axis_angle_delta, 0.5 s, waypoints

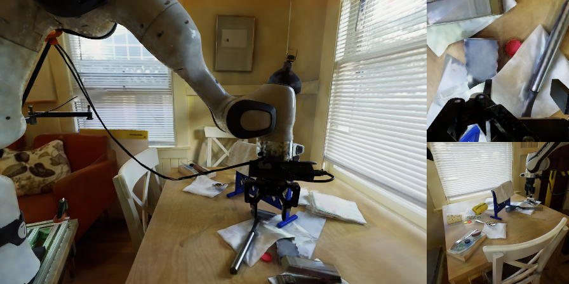R 626 -117 115, 0 -1 -100, -84 54 -1, 70. Camera 286 -528 430, 38 90 -21, 92 -39 1

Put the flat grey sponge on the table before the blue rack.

position: 3.1 -4.9 -2.9; rotation: 0.15 0.05 0.99 4.6; gripper: 7.0
